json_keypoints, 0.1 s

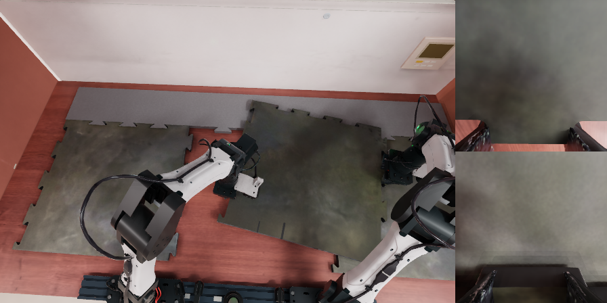R 377 -479 40, 0 2 -100, -98 21 0, 44. L 305 36 43, 1 1 -100, -98 21 0, 45. Camera 43 17 832, 45 3 -89, 6 -100 -1
{"right": {"points": [376.2, -482.0, 160.2, 407.8, -486.3, 40.2, 345.3, -472.6, 40.3]}, "left": {"points": [304.5, 34.5, 163.1, 273.9, 43.2, 43.0, 337.0, 29.4, 43.3]}}

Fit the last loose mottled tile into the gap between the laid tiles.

{"right": {"points": [376.0, -480.4, 161.4, 388.5, -481.8, 41.7, 368.9, -477.7, 41.3]}, "left": {"points": [302.7, 36.1, 163.8, 295.7, 38.9, 43.6, 315.3, 34.7, 44.0]}}
